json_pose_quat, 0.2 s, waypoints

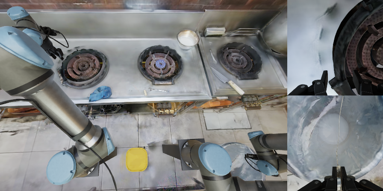R -60 -808 -207, 0 -1 -100, 22 97 -1, 10. L 662 555 71, 0 0 -100, -22 -98 0, 50. Camera 73 3 768, 37 -5 -93, -5 -100 3
{"right": {"position": [-0.060, -0.808, -0.207], "rotation": [0.001, 0.112, 0.994, -0.004], "gripper": 0.010}, "left": {"position": [0.662, 0.555, 0.071], "rotation": [0.002, 0.994, -0.110, -0.001], "gripper": 0.050}}

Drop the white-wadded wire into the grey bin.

{"right": {"position": [-0.067, -0.811, -0.214], "rotation": [0.000, 0.111, 0.994, -0.003], "gripper": 0.000}, "left": {"position": [0.662, 0.554, 0.071]}}
